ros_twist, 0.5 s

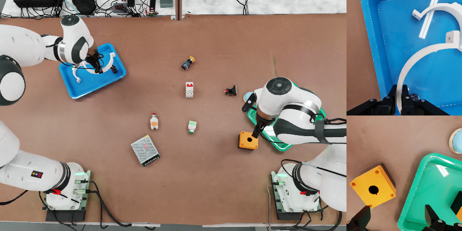R 212 -369 131, -5 -19 -98, 82 -57 7, 89. L 542 422 94, 0 2 -100, 94 33 0, 11. Camera -76 2 1064, 35 3 -94, 1 -100 -3

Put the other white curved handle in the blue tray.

right_twist: {linear: {x: -0.038, y: 0.044, z: -0.037}, angular: {x: -0.03, y: 0.07, z: 0.44}}
right_gripper: {position: 0.089}
left_twist: {linear: {x: 0.009, y: 0.034, z: -0.058}, angular: {x: -0.01, y: -0.01, z: 0.17}}
left_gripper: {position: 0.000}
